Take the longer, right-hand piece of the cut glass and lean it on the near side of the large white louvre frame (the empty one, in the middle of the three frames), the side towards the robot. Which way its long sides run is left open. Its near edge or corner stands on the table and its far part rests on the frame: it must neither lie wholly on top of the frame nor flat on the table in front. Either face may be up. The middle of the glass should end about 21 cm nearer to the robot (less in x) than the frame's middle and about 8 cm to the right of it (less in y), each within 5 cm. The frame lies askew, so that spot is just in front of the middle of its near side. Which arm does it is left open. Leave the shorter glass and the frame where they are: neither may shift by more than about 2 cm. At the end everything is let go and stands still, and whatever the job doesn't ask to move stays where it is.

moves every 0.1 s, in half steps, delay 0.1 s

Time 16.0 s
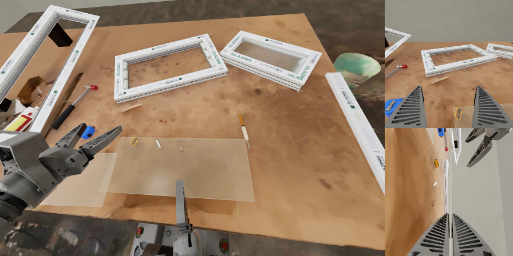C561 R479605265486509599501400509006e535579110 L418588307513546588599499486119e385575160 E500533

B521500500
B521500500
B522500500
B522500500
B522500500
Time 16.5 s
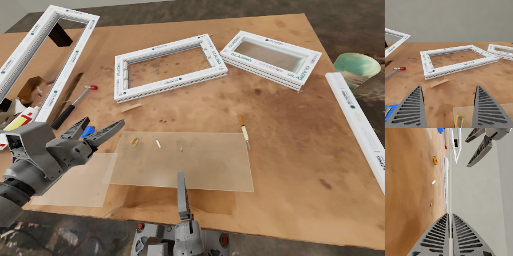C561 R480605271486509599501400509006e535579116 L419588313513546588599499486119e385575165 E500533

B522500500
B522500500
B522500500
B522500500
B521500500
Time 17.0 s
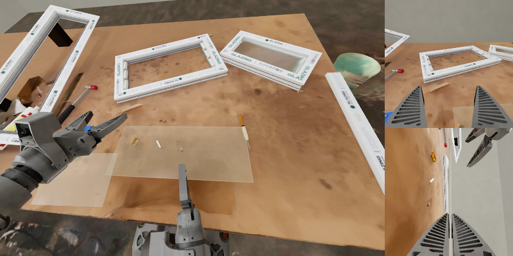C561 R481605277486509599501400509006e536579122 L419588319513546588599499486119e386575171 E500533

B521500500
B521500500
B521500500
B522500500
B522500500
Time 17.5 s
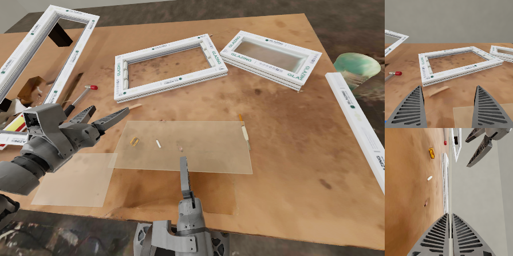C561 R481605283486509599501400509006e537579128 L420588325513546588599499486119e387575177 E500533

B522500500
B522500500
B522500500
B522500500
B521500500
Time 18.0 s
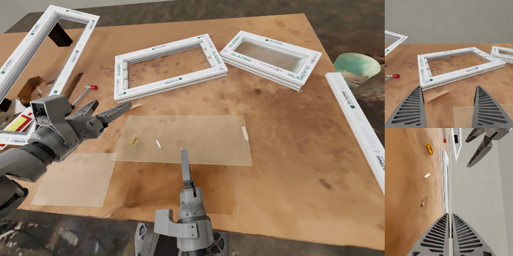C561 R482605289486509599501400509006e538579134 L421588331513546588599499486119e388575183 E500533

B521500500
B521500500
B521500500
B522500500
B522500500
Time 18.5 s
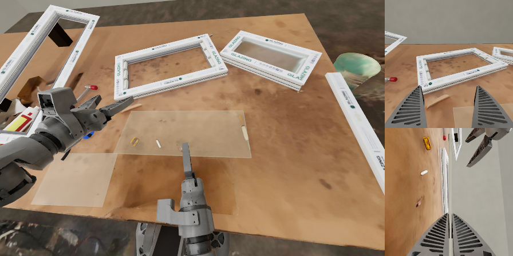C561 R483605295486509599501400509006e538579140 L422588337513546588599499486119e388575189 E500533

B522500500
B522500500
B522500500
B522500500
B521500500
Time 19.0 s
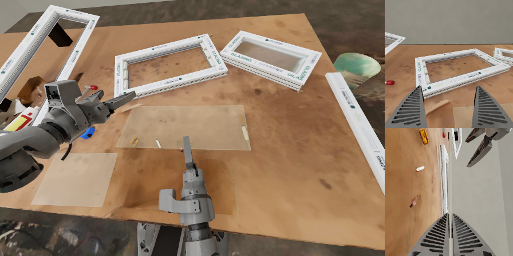C561 R484605301486509599501400509006e539579146 L422588343513546588599499486119e389575195 E500533

B521500500
B521500500
B521500500
B522500500
B522500500
